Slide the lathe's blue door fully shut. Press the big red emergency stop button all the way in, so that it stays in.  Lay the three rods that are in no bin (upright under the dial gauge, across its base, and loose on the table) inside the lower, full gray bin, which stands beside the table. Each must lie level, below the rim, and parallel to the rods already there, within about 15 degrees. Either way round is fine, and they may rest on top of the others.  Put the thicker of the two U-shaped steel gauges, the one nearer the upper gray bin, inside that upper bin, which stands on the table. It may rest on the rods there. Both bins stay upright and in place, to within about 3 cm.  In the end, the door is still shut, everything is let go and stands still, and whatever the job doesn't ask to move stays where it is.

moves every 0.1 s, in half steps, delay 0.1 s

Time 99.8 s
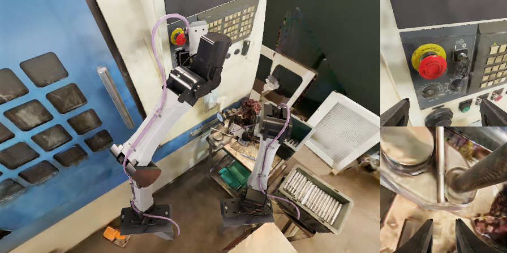C556 R552744393460577549547471584021 L492591385474515596597500526066

R482498499500496508500
R482500499500496508500
R480500497500496508500
R480500497500496506500
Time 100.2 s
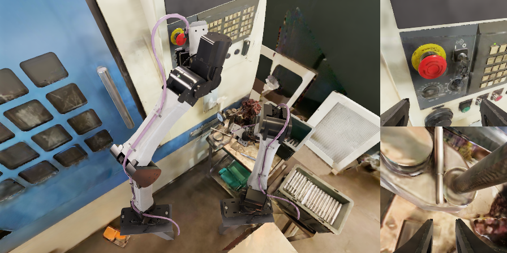C556 R552744393460577549546471584021 L492591385474515596597500526066

R480500497500496506500
R480500497500496506500
R482500497500496506500
R483500495500496508500
R485500496500496506500
R486500496500496506500
R488500497500498506500
R488500497500498506500
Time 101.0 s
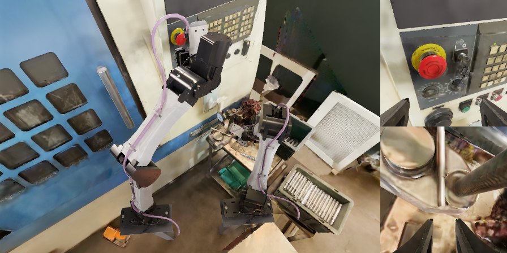C556 R551744393459577549546471584021 L492591385474515596597500526066

R488500497
R488500497
R488500497
R490500497
R490500497
R492500498
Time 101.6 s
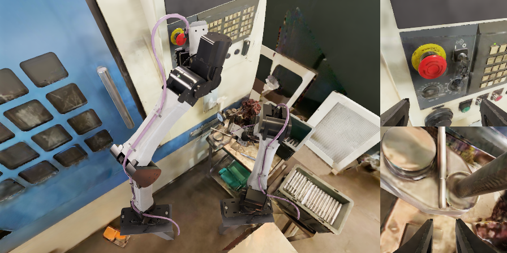C556 R551744393458576549546472584021 L492591385474515596597500526066

R492502498
R492502498
R494502498
R494500498
R494500498
R494500498
R494502500502498501500
R491504502504498499500
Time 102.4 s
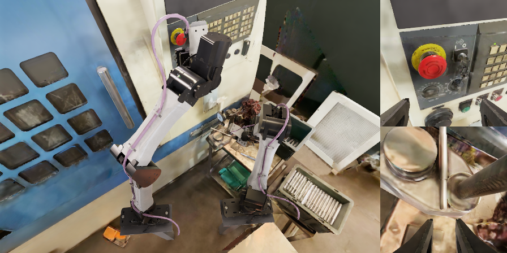C556 R551744393457576549546472584021 L492591385474515596597500526066

R486512507507500498500
R481518509507500496500
R480526511505500497500
R486528515
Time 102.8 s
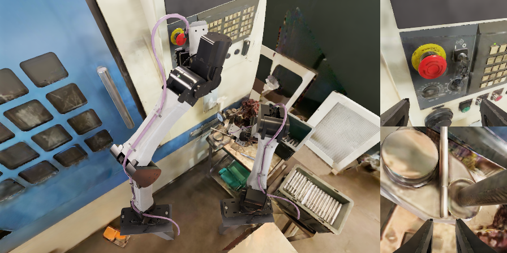C556 R547747394456575550544469584021 L492591385474515596597500526066

R493522517503504497500
R500514523505504495500
R501506527505504495500
R501508527505504495500
